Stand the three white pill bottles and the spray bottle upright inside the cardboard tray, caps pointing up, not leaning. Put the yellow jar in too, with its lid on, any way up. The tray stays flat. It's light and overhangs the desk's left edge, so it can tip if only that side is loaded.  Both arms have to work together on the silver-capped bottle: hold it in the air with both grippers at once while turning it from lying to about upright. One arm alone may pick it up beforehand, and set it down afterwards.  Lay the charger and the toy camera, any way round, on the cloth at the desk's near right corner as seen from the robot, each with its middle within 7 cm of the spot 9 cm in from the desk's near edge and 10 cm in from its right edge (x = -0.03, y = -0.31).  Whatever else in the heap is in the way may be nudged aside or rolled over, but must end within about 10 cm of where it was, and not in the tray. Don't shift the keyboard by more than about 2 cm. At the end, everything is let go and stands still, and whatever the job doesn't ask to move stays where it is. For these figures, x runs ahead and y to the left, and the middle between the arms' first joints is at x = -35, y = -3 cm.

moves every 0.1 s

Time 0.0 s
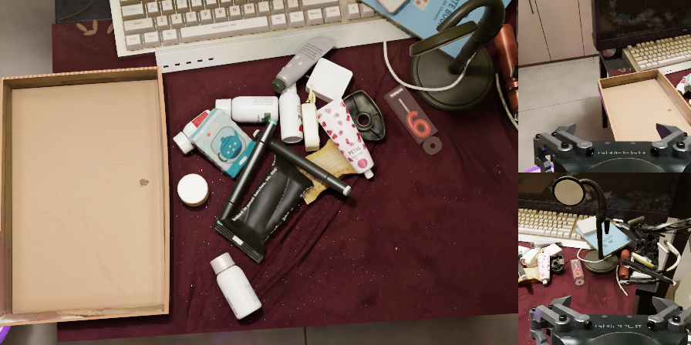C580 R588704269474559577595501531103e588662124 L418702260517560579598500479102e425653113

R490503505498501500460 L511502506499502501460
R480505510495502499460 L523505511498503502460
R463504518493502499460e555488518 L540506519497507503463e466506520
R454505522492503498460e611458541 L549508523496509504482e453510531
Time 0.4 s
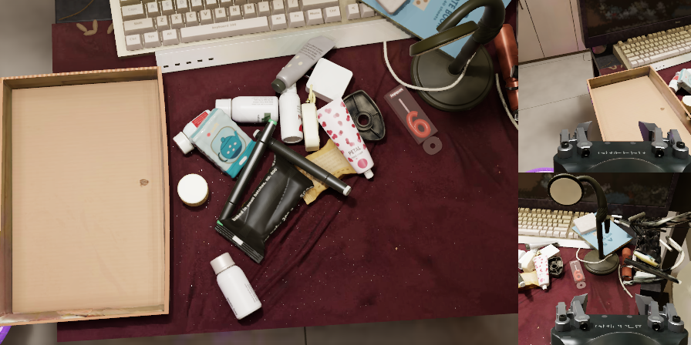C580 R581705275479563575597502525056e598662131 L428705266518564575597503474059e414654121

R443515519488502497464e628457579 L556510525494513506493
R436520518485503497476e613478617 L559512526493516507500
R433523519483503496490e587503646 L556516523490522511500
R433524520481504493500e552525659 L552518521487525513500e418437661
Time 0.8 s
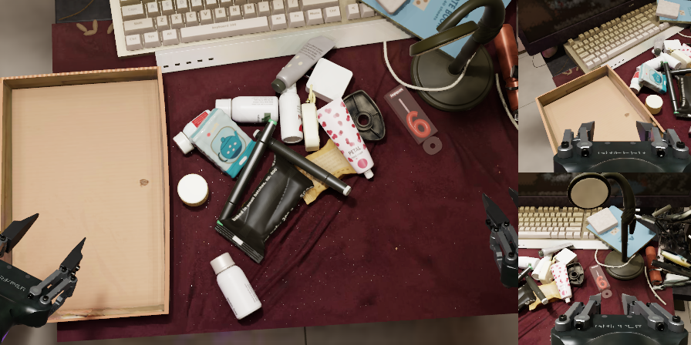C580 R561709283481571568598508519027e627658159 L452709276529573562587507451055e376643157

R437525521480504491500e516539661 L539517519488528515500e457435650
R460519514485502490500e506522622 L518514512490519513500e480442611
R458515518487501490500e479533609 L507518516487522519500e493417627
R473506516493500494500e482519568 L495517513488517519500e499418610
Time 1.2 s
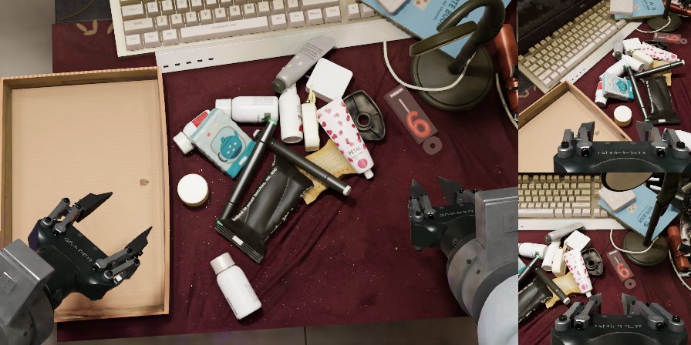C580 R545716288491584554599502513027e627669201 L470711279539577550574505433055e368636190

R464503520495501499500 L495522518484525525500e519392638
R461509522491505498500 L494526524481533532500e551356667
R446513527490504499500e479463615 L493530531479541538500e581343681
R458514534492504495500e476449608 L482533541479547546500e614329684
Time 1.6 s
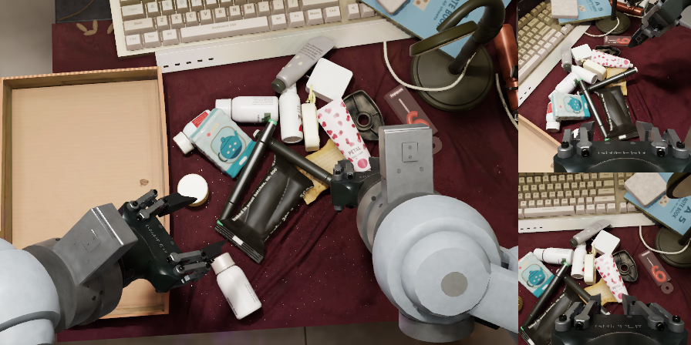C580 R527721295494591541600503507027e616667232 L493715276552581527554494416055e376629219

R472522528495502495500 L457544550485542549500e624336663
R481528522497501497500 L431553563492534550500e626354630
R492528510497501499500e489495515 L418544570499520542500e605385583
R497521507e497489512 L432528564504508528500e572431541
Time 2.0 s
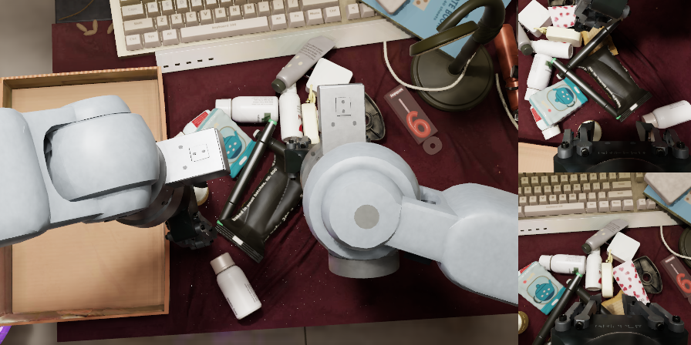C580 R519730302497593537600501505027e608662247 L485730286521598503521498402055e405598258

R502510505 L470510533504500509500
R502504502 L495506499
hold
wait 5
R497506504500498500500 L501506499
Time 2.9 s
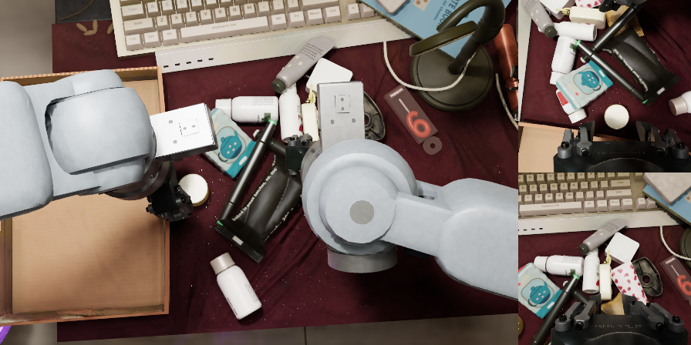C580 R520732303498593537600500505027e608660248 L480732290517598504522500402055e410594260

R495512507500495500500 L502512499500499500500
R497516507500496499500 L502518498500498501500e518502509
R499518507e497492508 L504519499e523499511
R498515505e498490509 L501518501
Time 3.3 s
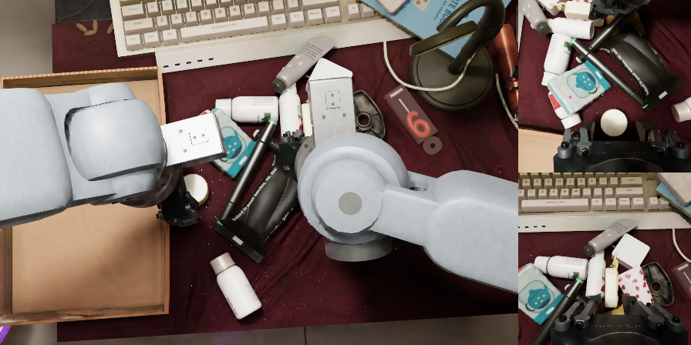C580 R518738306496593538600500510027e607659250 L482739289517599504523500403055e416595263

R501510505 L500518501
R500505502 L500514500e518500507
R500502500 L500510501e520494507
Re502494503 L498504503
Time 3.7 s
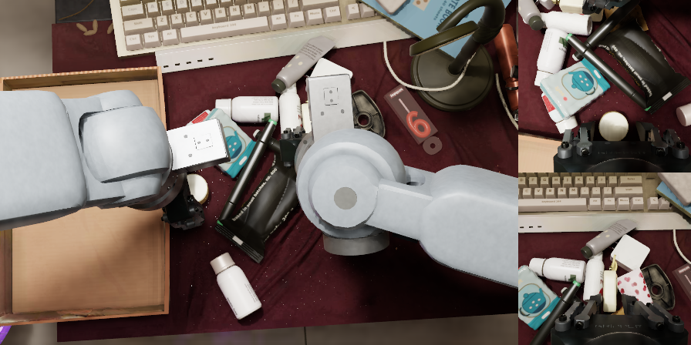C580 R518740307497593538600499510027e606658251 L483744289517599504523500403055e421596266

Re502494503 L498502502
hold
hold
hold
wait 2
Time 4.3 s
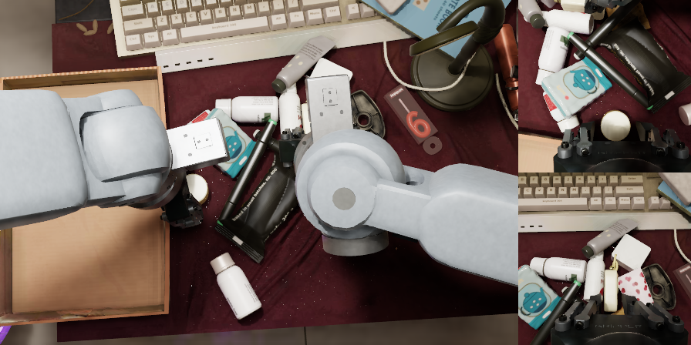C580 R518740307497593538600499510027e607657252 L482744290516599505523501403055e421596266

R500500500500500501474 L500500500500500500460
R500500500500500501474 L500500500500500500460
R501500500500500500484 L500500500500500500460
R501500499500500499485 L500500500500500500464
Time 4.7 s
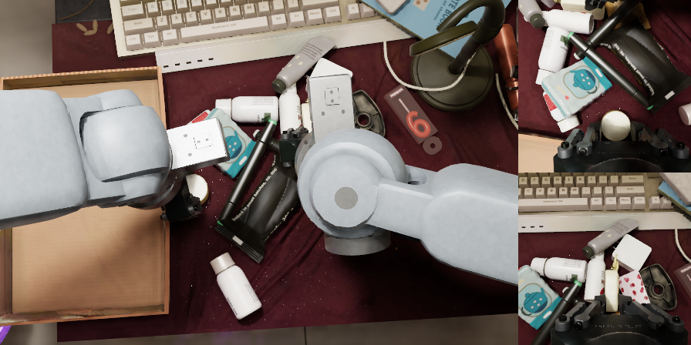C580 R518740307496593537600500510017e607657252 L482744290516599505523501403036e421595266

R501500500500500500485 L500500500500500500464
L500500500500500500464
R500487499 L501493500
R501474498 L502485500
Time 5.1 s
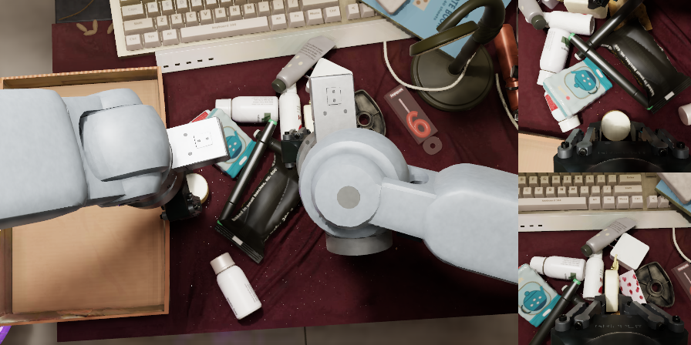C580 R518739306496593537600500510017e607656252 L482743290516599505523501403036e421595266

R506458496 L502474500
R512450492 L504468499e504469493
R530466483e533473487 L502464501e506465491
R546486474501500500490e545474471 L498464502
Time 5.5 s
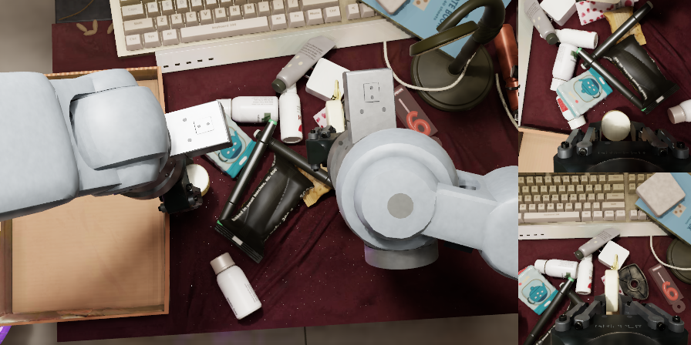C580 R524723303495592538600501510017e615649250 L483731290516599505524501403036e422584263

R558501466 L485477509
R555501465500501500490 L474490516
R555502463 L467499521e496493495
R555502463 L468501524e498495497
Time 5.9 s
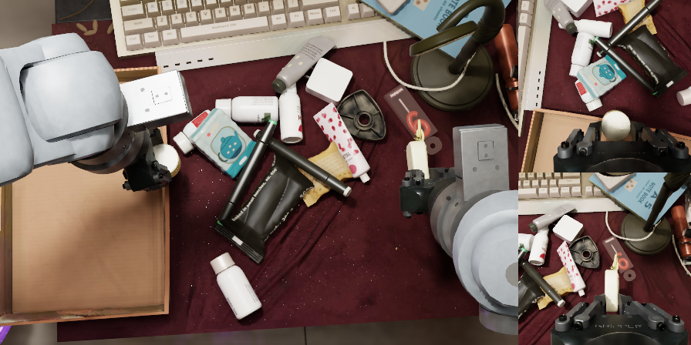C580 R550724290496592538600501508017e636637228 L474725296517599504523500403036e419579260

R556502464499501499490 L470509522
R557503464 L473517519
R556504464 L483528510
R557505463499502499490 L491535505
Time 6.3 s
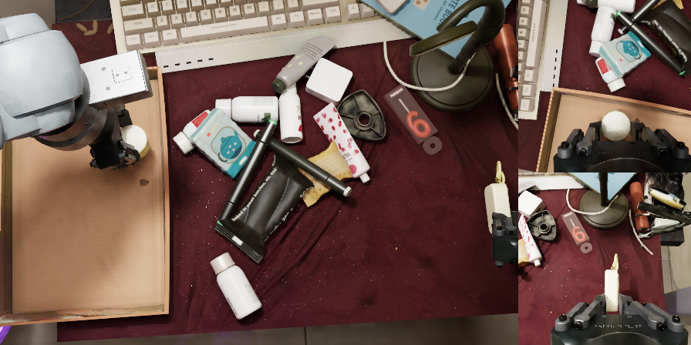C580 R570724279497592538600500507017e647624207 L465732302516599505523501403036e418582261

R541526472 L497531500
R525547481 L499524501
R511542487 L500514502
R505526493 L500508501e496510501
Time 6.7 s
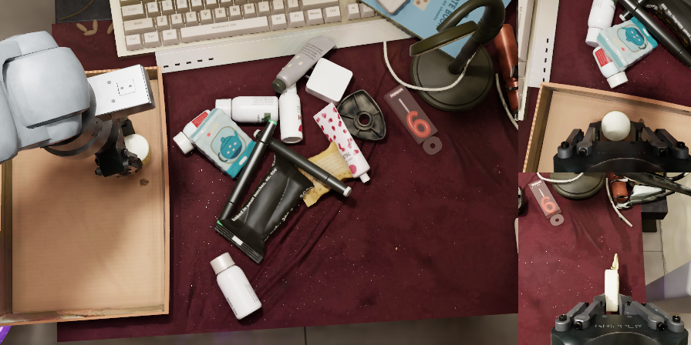C580 R582738271498593538600500505017e648620200 L464743302516599504523501403036e420591264

R500511499 L500504501e496506500
R500507498 L501503500
R500503499
R500502499
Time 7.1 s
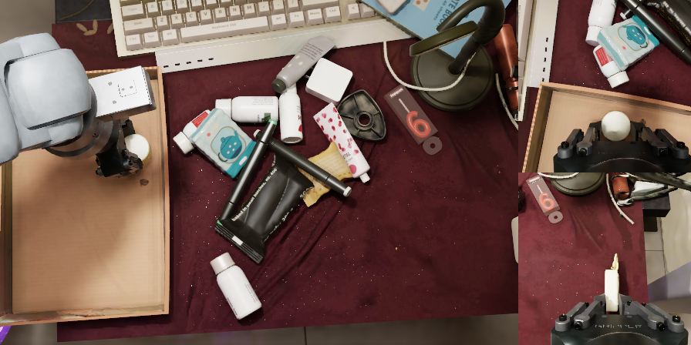C580 R582740271498593538600500505017e648621201 L465743302516599505523501403036e419592264

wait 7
R500500500500500500539 L500500500500500500517
R500500500500500500539 L500500500500500500517
R500500500500500500533 L500500500500500500515
R500500500500500500514 L500500500500500500505
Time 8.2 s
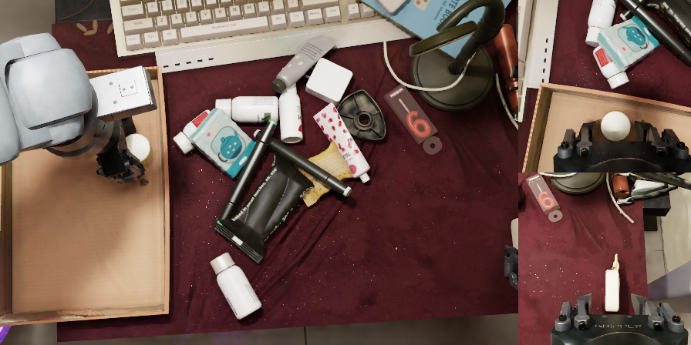C580 R582740271498593538600500505052e648621201 L465744302516599505523501403052e419592264

hold
hold
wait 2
R500487498 L499492500
R500474497 L499484500
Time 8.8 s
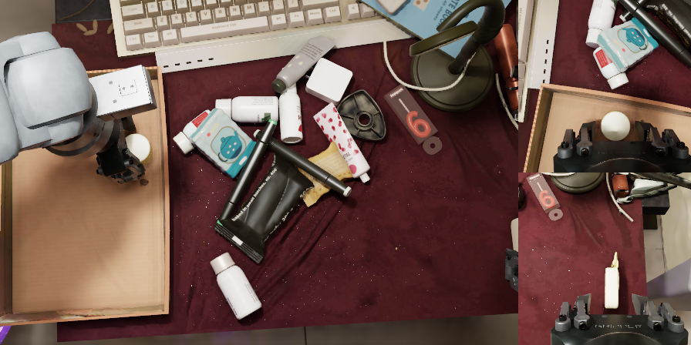C580 R582739270498593537600500506054e648620200 L465743302516599505523501403052e419591264

R492458504502501500500 L498474500
R484451510503503500500 L498469498
R464467525505506500500 L505468502499501498500
R451487538506508500500 L511470504498502496500
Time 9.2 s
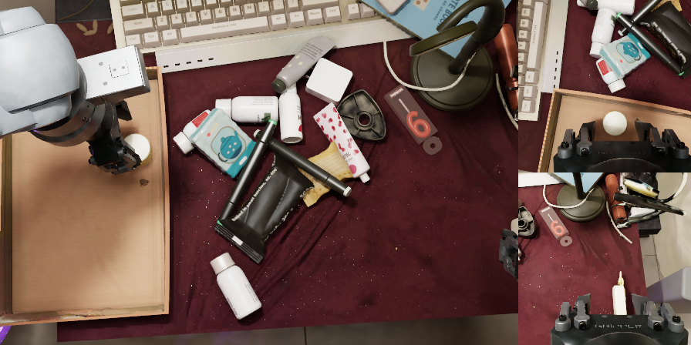C580 R577724274503592540600498498054e648620201 L465731303517598504523500403052e417583260

R441497541505508501500 L522480511497504493500
R445498543505509500500e465562565 L530489517497506491500e500513505
R445499543506509500500e456558560 L532496519497507490500e502521509
R445501540505510501500 L534496519497506489500
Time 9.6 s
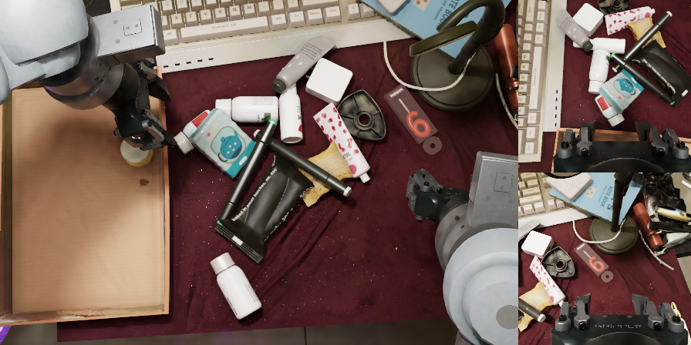C580 R555724290509588546599498485054e634644228 L477725307530595497514492401052e417586262

R446501540505510500500 L532497520497506491500
R447499544505511499500 L533497520497506491500
R448501542505510499500e436465582 L531503519498505491500e511531511
R454497549507509497500 L530510517498505492500e510536510
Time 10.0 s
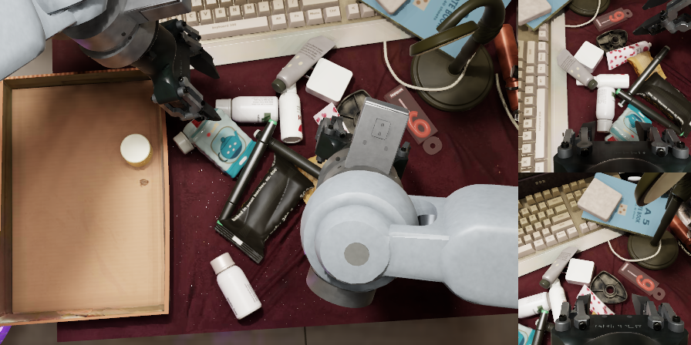C580 R530725307516585549595500468054e608645258 L492726314543589488503486401052e423597267

R466510541505507498500 L523517510498503494500
R478523533503506498500e458496523 L517520507500501497500
R493526519501504498500e475494514 L508517503
R500518514 L506512501
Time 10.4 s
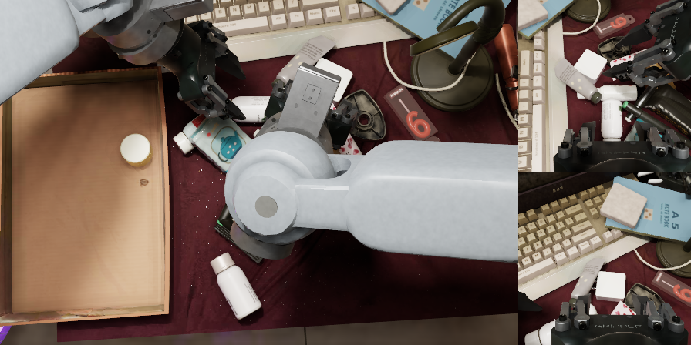C580 R521733318521583551593500462054e592643268 L498733316546588486500485401052e427607269

R504509507 L502505501e498510500
R503504502 Le496507499
hold
hold
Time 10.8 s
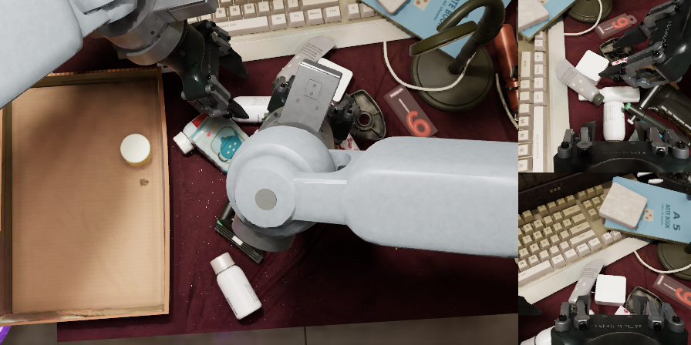C580 R522734320521583552592500462054e591643268 L499734317547588487500485401052e427608269

hold
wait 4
R501500500502492500514 L502506499500501500492
R503500499503484500514 L503512499500501500492
R508500497504475499510 L506516498500501500495
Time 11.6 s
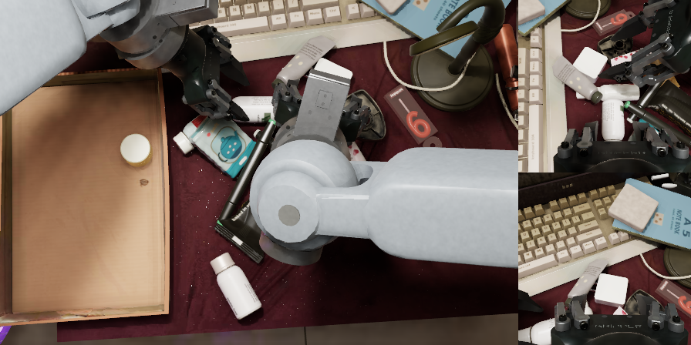C580 R522735320512581557598501478066e598641265 L499737316546588486499484401046e427611270

R507499498506469500500 L507517499
R511504497506467499500 L508516499e502519500
R511507498506466499500 L508514499e500519499
R509512503504480499500 L508509500
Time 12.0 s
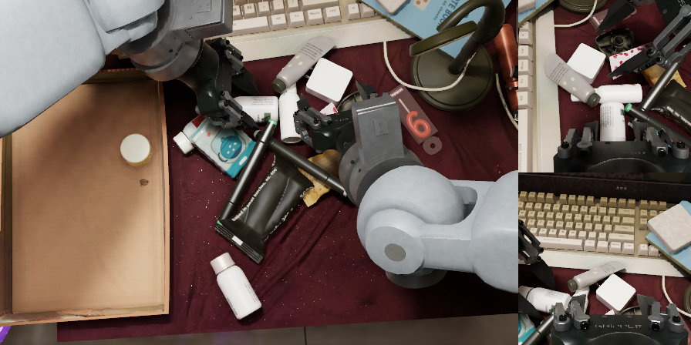C580 R524737320484576563597501524067e613634259 L502743314546588485499484401045e429617270

R507516507501496499500 L504507502
R497515510e494514501 L503503502
R497515511e494515500 L502501501
R498512510 L502500502
